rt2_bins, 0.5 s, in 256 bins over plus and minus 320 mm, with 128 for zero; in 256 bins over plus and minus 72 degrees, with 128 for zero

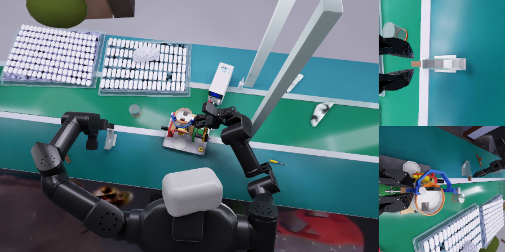R 498 -1 190, 13 69 -71, 98 -18 0, 10. L 486 475 92, 27 -1 -96, 5 100 0, 24. Camera 49 -5 1389, 34 2 -94, 5 -100 0

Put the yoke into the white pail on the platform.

0 131 128 127 128 128 128 255 128 128 128 128 128 128 185
